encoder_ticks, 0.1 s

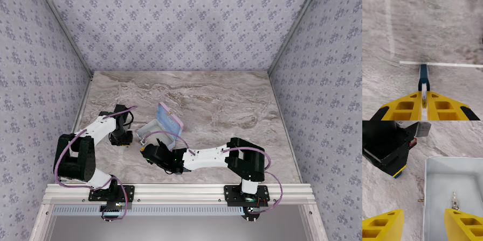R joints 77 104 62 2 29 20, 185 140 116, 62 55 -55, 67 -74 2, 39. L joints -8 86 49 -52 1 -11, 230 269 37, -1 0 -100, 5 -100 0, 4. Camera -164 -8 945, 50 0 -86, 0 -100 0
2926,3226,2757,2073,2381,2277,39,1954,3029,2602,1452,2059,1918,4

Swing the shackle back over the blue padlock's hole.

2925,3228,2756,2074,2378,2276,40,1953,3036,2592,1469,2061,1918,0
